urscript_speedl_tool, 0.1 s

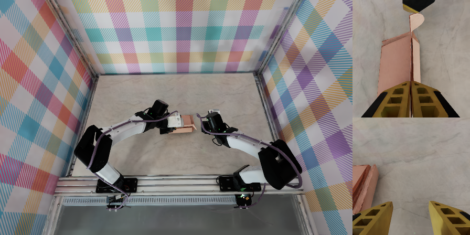R 171 891 471, -11 74 67, 99 9 6, 48. L -20 856 445, 58 78 24, 7 25 -97, 1. Camera 963, -1 86 50, 100 1 0

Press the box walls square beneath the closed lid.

speedl(in_tool([0.000, 0.000, 0.000, 0.00, 0.00, 0.00]), a=5) # right
rq_move(124) # right
speedl(in_tool([0.017, -0.049, -0.028, 0.00, 0.00, 0.00]), a=5) # left
rq_move(255) # left
